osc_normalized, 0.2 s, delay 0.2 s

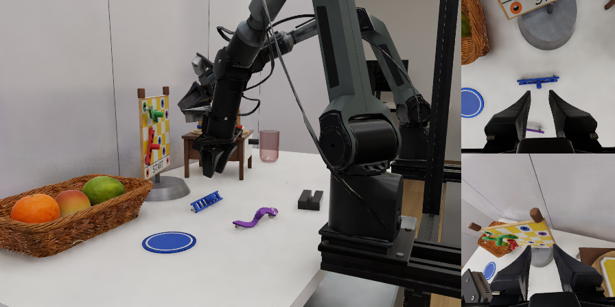R 509 -12 205, 61 55 -58, 44 -84 -33, 40. L 346 117 86, 24 -5 -97, -3 -100 5, 33. Camera -123 877 282, 48 -86 -18, -87 -49 0

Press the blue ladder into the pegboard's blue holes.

[0.036, -0.020, 0.103, -0.062, -0.110, 0.207, 0.20, 0.003, 0.001, 0.004, -0.006, -0.005, 0.000, 0.35]
